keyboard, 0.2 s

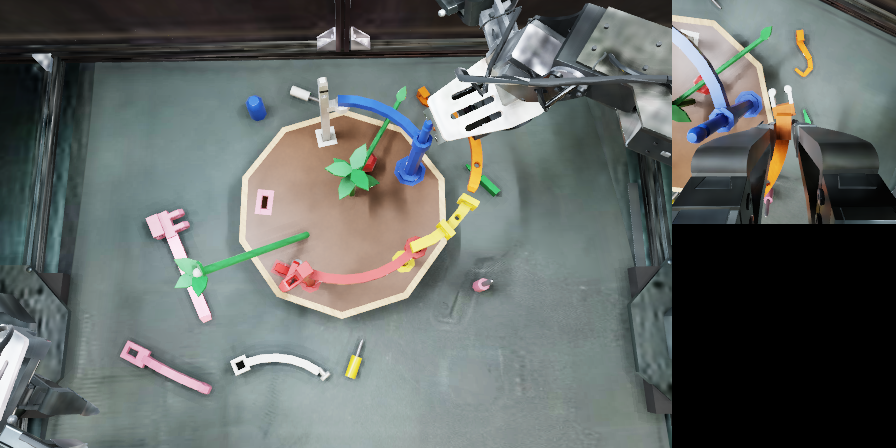R 141 531 239, -11 96 24, 91 0 41, 10. L -243 506 -80, 46 87 -19, 36 1 93, 24. Camera 718, -1 98 22, 100 1 0

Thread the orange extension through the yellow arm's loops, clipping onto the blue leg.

R> x10
